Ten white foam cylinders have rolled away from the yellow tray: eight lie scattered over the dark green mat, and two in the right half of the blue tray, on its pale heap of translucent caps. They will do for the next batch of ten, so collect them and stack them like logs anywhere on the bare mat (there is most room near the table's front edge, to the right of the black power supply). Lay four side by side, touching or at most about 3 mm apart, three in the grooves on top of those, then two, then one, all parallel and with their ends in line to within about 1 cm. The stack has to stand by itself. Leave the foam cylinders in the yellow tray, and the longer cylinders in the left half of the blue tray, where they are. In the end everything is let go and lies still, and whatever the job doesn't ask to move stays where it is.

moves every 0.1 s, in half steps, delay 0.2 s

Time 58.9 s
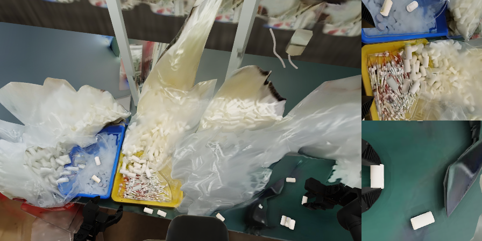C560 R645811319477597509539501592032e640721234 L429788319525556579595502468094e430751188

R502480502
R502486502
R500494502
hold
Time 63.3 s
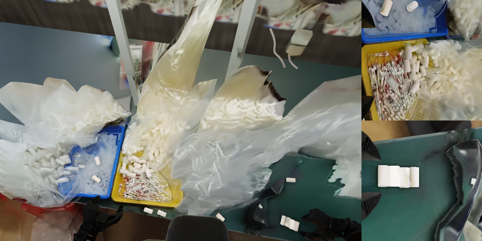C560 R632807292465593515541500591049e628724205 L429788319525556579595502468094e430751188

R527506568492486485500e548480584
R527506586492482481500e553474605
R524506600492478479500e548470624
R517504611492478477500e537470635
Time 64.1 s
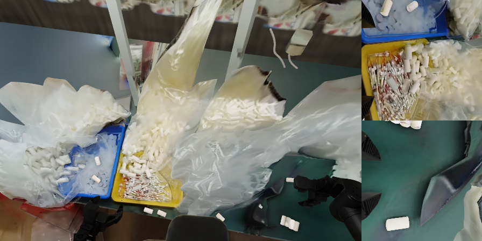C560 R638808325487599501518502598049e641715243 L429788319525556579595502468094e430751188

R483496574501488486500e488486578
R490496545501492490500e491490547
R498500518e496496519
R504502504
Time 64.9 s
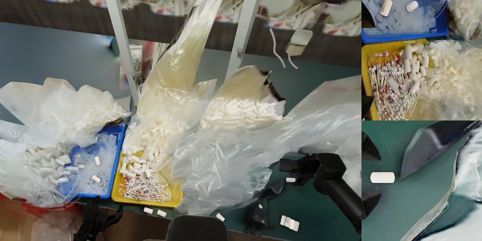C560 R634807344500600500507500600049e639711265 L429788319525556579595502468094e430751188

R500510500500500500479
R498518500500500500479
R498524498500500500484
R500524498500500502494
R500524498
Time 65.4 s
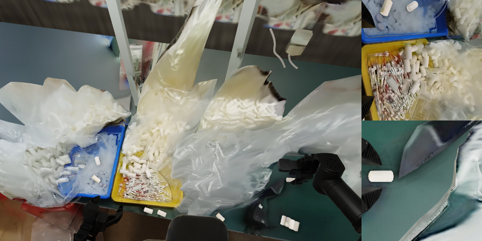C560 R634809345500600501507499600032e639711266 L429788319525556579595502468094e430751188

R500522498
R498518498
R500516496
R500510498498500500484
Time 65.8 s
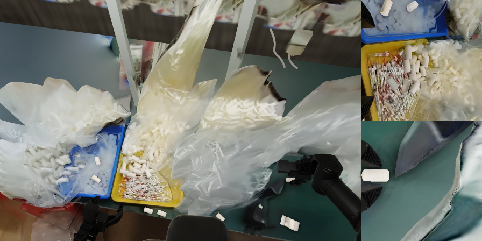C560 R634813345499600501507499600029e638712267 L429788319525556579595502468094e430751188

R500504498498500500484
R498500498500500500488
R498500496500500500495
R500494498
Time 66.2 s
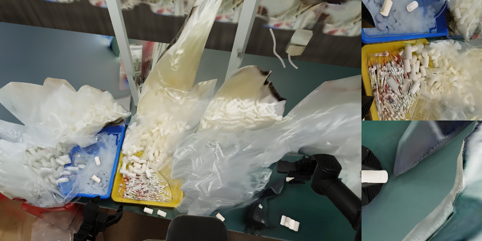C560 R634814345499600500507500600016e638712268 L429788319525556579595502468094e430751188

R500488500
R500482500
R498478500
R498478502
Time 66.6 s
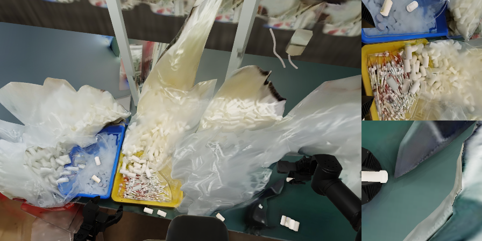C560 R634813344500600500507500600014e638712267 L429788319525556579595502468094e430751188

R498478502
R500476502
R500476502
R498478502
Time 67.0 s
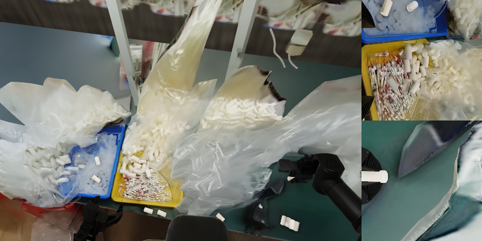C560 R634809344500600500507500600013e639711266 L429788319525556579595502468094e430751188

R498478500
R498478500
R498476502
R498484502
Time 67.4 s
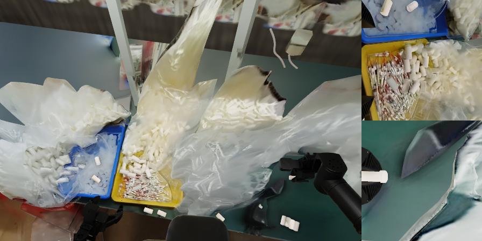C560 R634805344500600500507500600013e639711264 L429788319525556579595502468094e430751188

R500494502
hold
hold
R498500498500498500500e500500498
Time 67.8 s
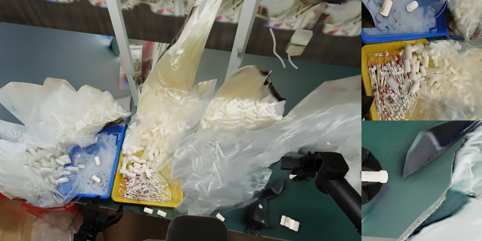C560 R634802345500600500507500600013e640710263 L429788319525556579595502468094e430751188

R494500497502490500500e501502492
R485500491504480502500e504504483
R479498486506474503500e506506475
R474498480506468501500e505508467
R469498475508460501500e506508463
R464498463506454501500e506508457
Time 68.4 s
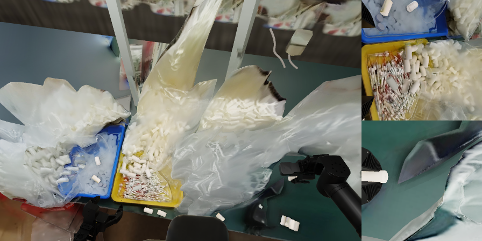C560 R631802342499600503492497600013e640711259 L429788319525556579595502468094e430751188

R465498453506452501500e505508453
R464498445506450501500e503508451
R467500435504448500500e501508450
R471502427502448498500e499508450
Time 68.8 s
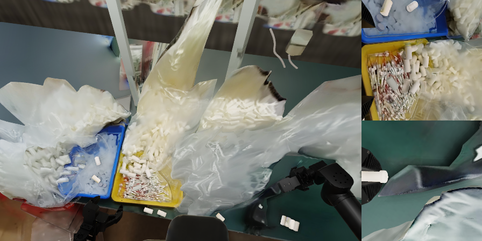C560 R625802334497600507459492591013e641713251 L429788319525556579595502468094e430751188

R474502422500450496500e497506450
R480502420498452496500e497504452
R486502421498456496500e496502454
R495502424497460494500e494502458
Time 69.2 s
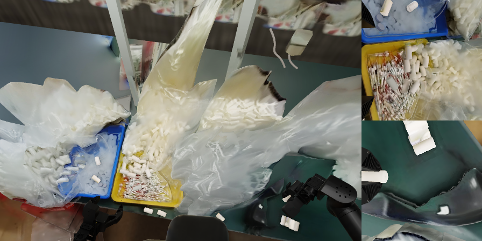C560 R620803319497600507429493570013e641714240 L429788319525556579595502468094e430751188

R497502430495466494500e494502464
R499502444495472494500e495502472
R502500458496480496500e496502480
R499500474498488498500e497500488
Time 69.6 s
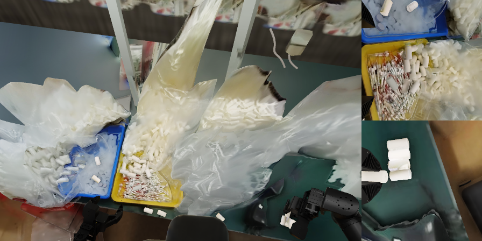C560 R619803304500600503412498548013e640715232 L429788319525556579595502468094e430751188

R501500492e499500494
hold
hold
hold
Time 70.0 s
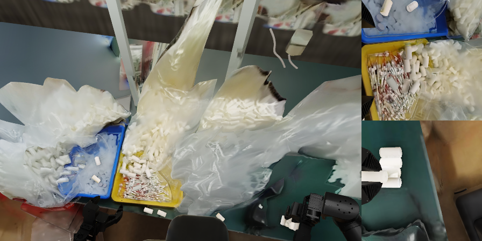C560 R619803300501600502409500541013e640715230 L429788319525556579595502468094e430751188

hold
R495506494
R493512491
R493516491
R495518492
R497520494
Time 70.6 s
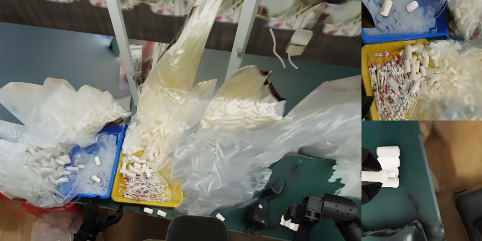C560 R619805299501600502409500541013e639715229 L429788319525556579595502468094e430751188

R498520496
R498512498
R498508498
R500510500
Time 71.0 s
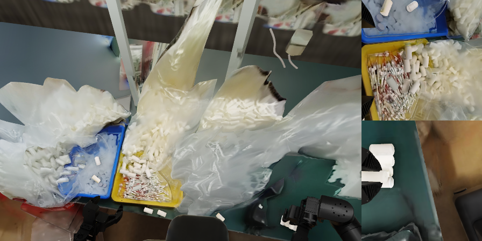C560 R618808298501600502409500541013e639715229 L429788319525556579595502468094e430751188

R500508500500500500518
R500502500500500500518
R500500500500500500514
R500498500500500500505
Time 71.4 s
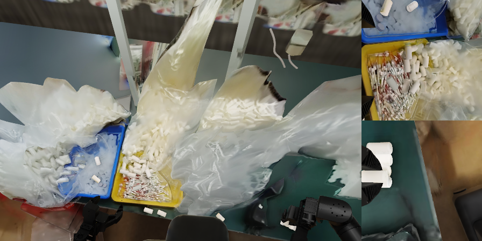C560 R618810298501600502409500541026e640715230 L429788319525556579595502468094e430751188

R500494500
R500490500
R500484500
R500482500
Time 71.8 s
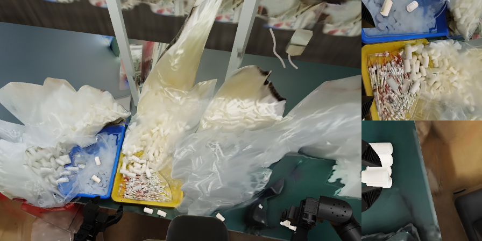C560 R618809298501600502409500541030e639715229 L429788319525556579595502468094e430751188

R500480502
R500480502
R500480502500500500520
R500480502500500500520
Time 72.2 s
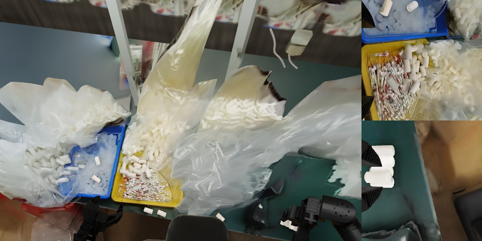C560 R618806297501600502409500541030e639715228 L429788319525556579595502468094e430751188

R500486502500500500515
R500494502500500500505
hold
hold
